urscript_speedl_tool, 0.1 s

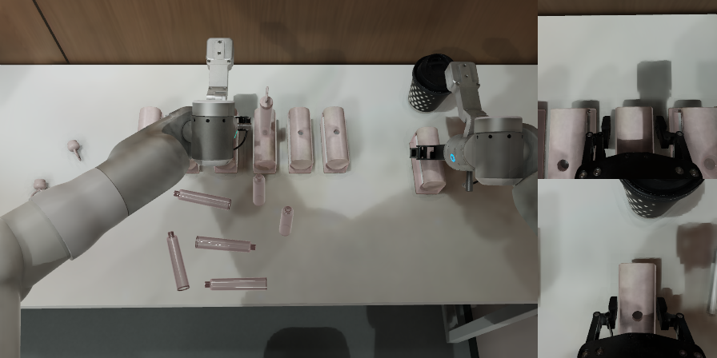R 311 816 433, 0 89 45, 100 0 0, 45. L -68 821 500, -1 82 57, 100 1 0, 53. Camera 872, 1 91 42, 100 -2 0

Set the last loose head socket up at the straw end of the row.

speedl(in_tool([0.075, -0.090, -0.044, 0.00, 0.00, 0.00]), a=5) # right
rq_move(255) # right
speedl(in_tool([0.024, -0.015, -0.106, -0.04, -0.03, 0.25]), a=5) # left
rq_move(64) # left
